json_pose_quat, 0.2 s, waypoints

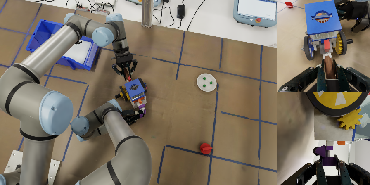R 430 -95 80, 52 -86 1, 24 15 96, 34. L 615 18 63, -56 -29 -78, -46 89 -1, 26. Camera 256 -122 972, 30 7 -95, 22 -98 0
{"right": {"position": [0.430, -0.095, 0.080], "rotation": [0.705, 0.644, 0.283, 0.092], "gripper": 0.034}, "left": {"position": [0.615, 0.018, 0.063], "rotation": [0.323, 0.220, -0.917, 0.083], "gripper": 0.026}}

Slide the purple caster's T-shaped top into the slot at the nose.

{"right": {"position": [0.431, -0.095, 0.080], "rotation": [0.704, 0.644, 0.284, 0.094], "gripper": 0.009}, "left": {"position": [0.607, 0.013, 0.059], "rotation": [0.331, 0.218, -0.915, 0.081], "gripper": 0.000}}
